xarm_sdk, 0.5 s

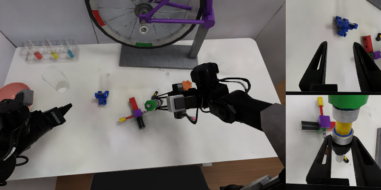R 310 -73 141, 18 82 -54, 90 9 43, 26. L 310 241 148, 72 -33 -61, 3 -87 50, 41. Camera 87 -3 696, 42 -3 -91, -7 -100 0
right.set_servo_cartesian([310.1, -72.9, 141.4, 141.4, -46.4, 125.5])
right.set_gripper_position(224)
left.set_servo_cartesian([309.9, 240.6, 148.2, 140.9, -37.6, 28.4])
left.set_gripper_position(351)

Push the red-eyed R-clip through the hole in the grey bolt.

right.set_servo_cartesian([309.6, -73.3, 140.5, 141.5, -46.3, 125.4])
right.set_gripper_position(0)
left.set_servo_cartesian([328.7, 288.2, 95.3, 155.4, -11.7, 56.1])
left.set_gripper_position(341)
